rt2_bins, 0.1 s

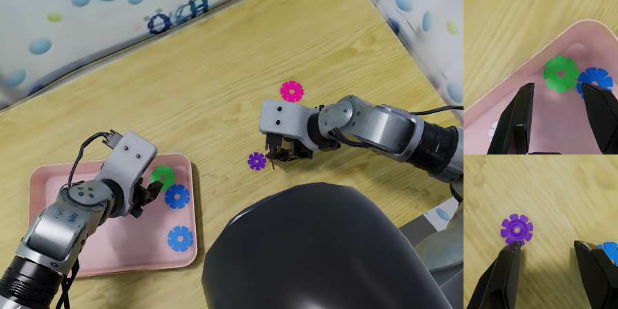R 260 -100 32, 30 49 -82, 85 -53 -1, 41. L 279 111 49, 27 -47 -84, -84 -54 2, 41. Camera 87 48 713, 25 -11 -96, -39 -92 0

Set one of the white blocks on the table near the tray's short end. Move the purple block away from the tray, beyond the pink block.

0 127 129 128 128 128 127 128 129 132 127 128 128 128 126
